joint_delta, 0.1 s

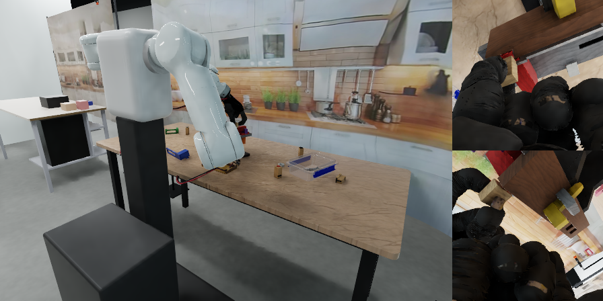R joints -105 -54 52 -104 -116 28 -24, 378 -51 161, 73 36 -59, -44 -42 -80, 68, tips -30 -111 196, -30 -195 196, 6 -121 123, 17 -127 123, 27 -118 106. L joints -9 -79 29 -96 -21 40 -14, 431 -109 193, -18 -24 -95, 96 -26 -12, 7, tips 5 125 192, -6 149 196, 3 115 136, 20 117 137, 34 114 113. Camera -528 -766 485, 75 57 -34, 60 -80 0

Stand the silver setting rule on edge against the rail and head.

R500500500500500500500502t501500500i501501500 L501497499505498499497493t500500500i500501500m500500500l500500500
